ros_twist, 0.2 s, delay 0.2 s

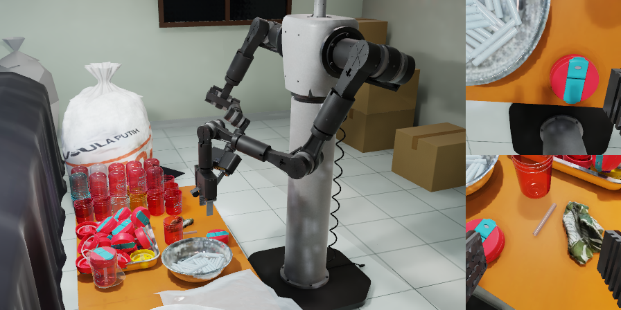R 396 -108 192, 66 32 -68, 43 -90 -1, 62. L 473 91 182, 0 0 -100, -1 -100 0, 80. Camera 954 1676 987, -33 -88 -34, -94 35 0

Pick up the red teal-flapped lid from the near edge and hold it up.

right_twist: {linear: {x: 0.000, y: 0.000, z: 0.000}, angular: {x: 0.00, y: 0.00, z: 0.00}}
right_gripper: {position: 0.060}
left_twist: {linear: {x: -0.045, y: -0.098, z: -0.212}, angular: {x: 0.01, y: 0.02, z: 0.10}}
left_gripper: {position: 0.080}
